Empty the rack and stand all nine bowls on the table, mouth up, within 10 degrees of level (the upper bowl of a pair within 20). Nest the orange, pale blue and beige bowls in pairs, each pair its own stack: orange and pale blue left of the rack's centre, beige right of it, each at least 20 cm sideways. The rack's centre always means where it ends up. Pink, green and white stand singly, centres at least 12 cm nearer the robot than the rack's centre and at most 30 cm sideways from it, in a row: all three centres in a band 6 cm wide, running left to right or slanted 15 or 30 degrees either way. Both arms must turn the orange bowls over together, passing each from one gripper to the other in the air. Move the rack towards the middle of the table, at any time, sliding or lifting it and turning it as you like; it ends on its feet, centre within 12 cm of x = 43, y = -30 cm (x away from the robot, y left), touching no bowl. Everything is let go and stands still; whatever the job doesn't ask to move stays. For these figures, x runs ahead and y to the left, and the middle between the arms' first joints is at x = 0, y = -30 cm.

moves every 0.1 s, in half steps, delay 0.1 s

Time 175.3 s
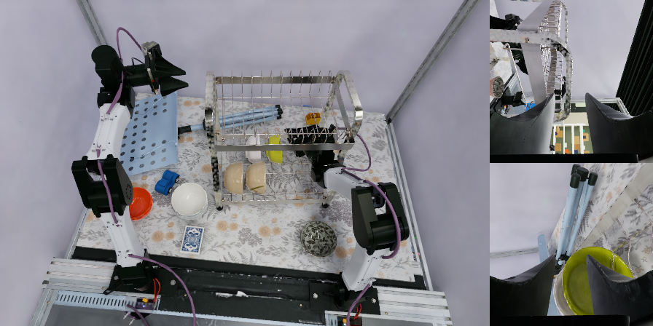C559 R545702407480534592533591474042 L464633400598497520497400504037

R476506479495488507500 L518490482508508501500
R476506479495490507500 L518492482508506501500
R476506479495490505500 L518492482508508501500
R476506479495490505500 L518492482508506501500
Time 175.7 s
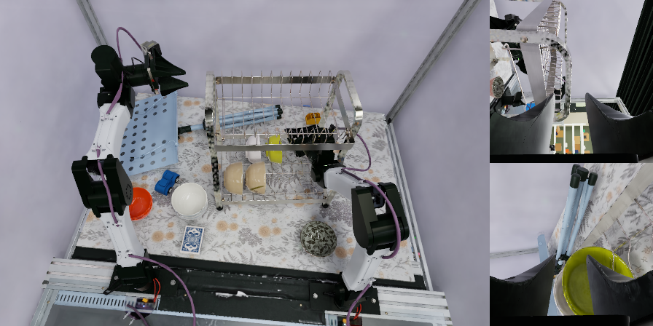C559 R545702407480534592533591474042 L464633400598497520497400503037

R476506479495490505500 L518492482508506501500
R476506479495490507500 L518494482506506503500
R476506479495488507500 L518494482506508503500
R476506479495488507500 L518494482506508501500
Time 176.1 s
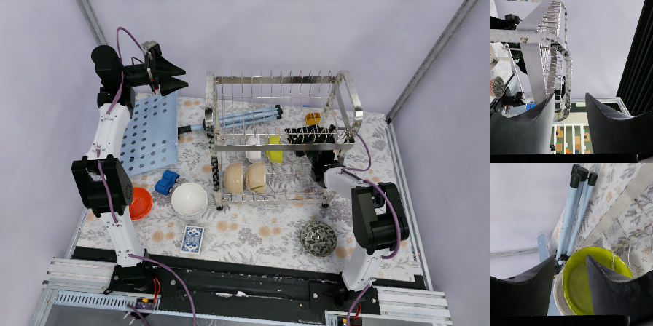C559 R545702407480534592533591474042 L464633400598497520497400504037

R476506479495490505500 L519488480510508501500
R476506479495490505500 L519486480510508501500
R476506479495490505500 L519490480510508501500
R476506479495490507500 L519490480508508501500
